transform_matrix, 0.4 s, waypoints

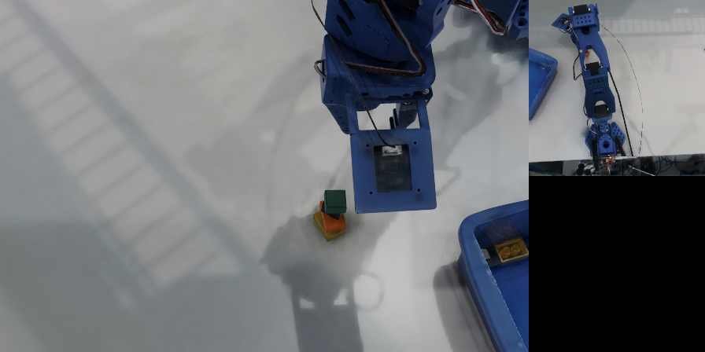R 224 30 103, 0 -1 -100, 75 -66 1, 26. Camera 454 171 540, -29 -33 -90, -73 68 -1
matrix: 0.660 0.751 0.000 0.224 0.751 -0.660 -0.015 0.030 -0.011 0.010 -1.000 0.103; gripper: 0.026

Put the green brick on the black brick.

done
